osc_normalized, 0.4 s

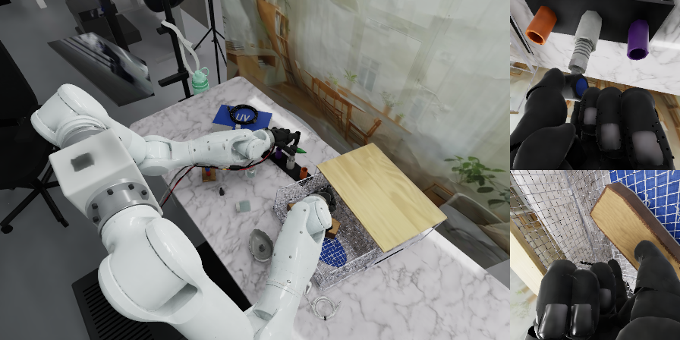R 493 -208 118, 0 0 -100, -92 -38 0, 31, tips -1 -123 193, 17 -153 191, 11 -119 114, 15 -111 103, 21 -115 96. L 616 58 122, 36 -51 -78, 83 56 0, 26, tips -28 136 201, -20 163 200, -11 118 119, -7 114 105, 2 117 92. Camera 42 -428 964, 37 47 -80, 79 -61 0

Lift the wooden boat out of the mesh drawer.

[0.000, 0.000, 0.000, 0.000, 0.000, 0.000, -0.83, -0.179, 0.146, 0.016, -0.145, -0.217, 0.104, 0.000, 0.000, 0.000, 0.000, 0.000, 0.000, 0.000, 0.000, 0.000, 0.000, 0.000, 0.000, 0.000, 0.000, 0.000, 1.00, 0.000, 0.000, 0.000, 0.000, 0.000, 0.000, 0.000, 0.000, 0.000, 0.000, 0.000, 0.000, 0.000, 0.000, 0.000]
